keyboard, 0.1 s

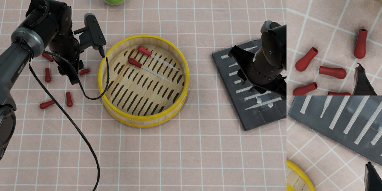R 217 758 308, -2 100 8, 74 7 -67, 18. L -187 809 370, -1 100 -4, 34 -3 -94, 28. Camera 865, -2 94 35, 100 2 0

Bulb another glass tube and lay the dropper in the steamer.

R> d13 f8 s4 k1 e6
